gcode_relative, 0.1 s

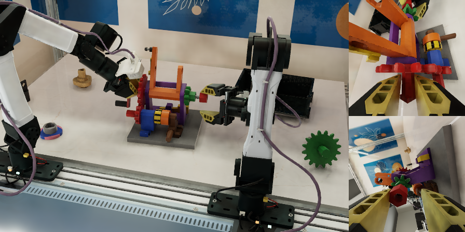R 314 -117 104, 23 97 -11, -26 -4 -97, 55. L 301 86 121, 34 -65 -68, -92 -7 -39, 22. Camera -816 -344 756, 82 23 -52, 27 -96 0

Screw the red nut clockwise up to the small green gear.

T1 G91 G1 X-0.2 Y-0.1 Z0.5 A-0.1 B0.1 C0.1 S55.5
T2 G91 G1 X0.0 Y0.0 Z0.0 A0.0 B0.0 C0.0 S0.0
